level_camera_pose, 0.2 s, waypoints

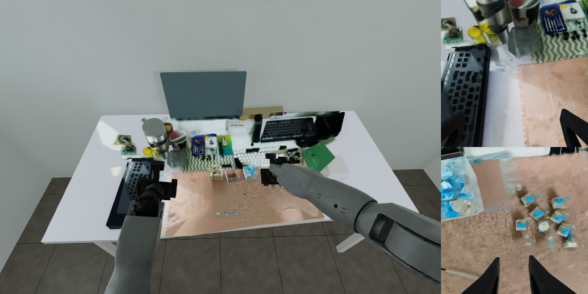R 221 868 530, -1 94 35, 100 0 3, 27. L -231 725 435, -9 63 77, 99 15 0, 89. Base. Camera 943, 0 77 64, 100 0 0
R555717382499594535600500503027 L442681359491563577599515500089 B500500500

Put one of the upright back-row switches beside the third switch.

R560720385500594535600500501029 B500500501
